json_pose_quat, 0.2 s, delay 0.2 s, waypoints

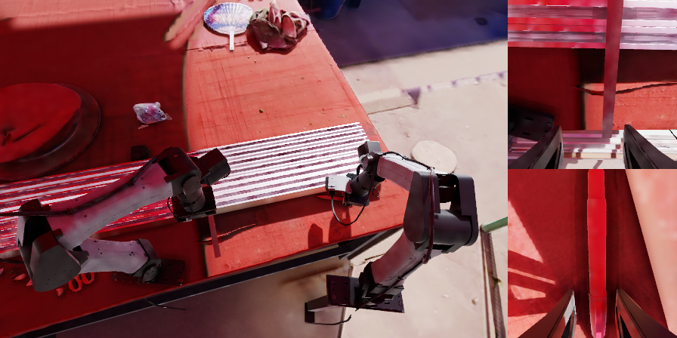R 289 -279 14, 0 13 -99, 100 -3 -1, 34. L 138 173 149, -1 0 -100, 35 -94 -1, 48. Camera -104 15 839, 50 3 -87, 10 -100 2
{"right": {"position": [0.289, -0.279, 0.014], "rotation": [0.049, -0.718, -0.693, -0.046], "gripper": 0.034}, "left": {"position": [0.138, 0.173, 0.149], "rotation": [0.003, -0.984, -0.178, 0.004], "gripper": 0.048}}

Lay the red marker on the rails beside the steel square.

{"right": {"rotation": [0.052, -0.717, -0.693, -0.044], "gripper": 0.000}, "left": {"position": [0.137, 0.173, 0.149], "rotation": [0.004, -0.984, -0.179, 0.007], "gripper": 0.049}}
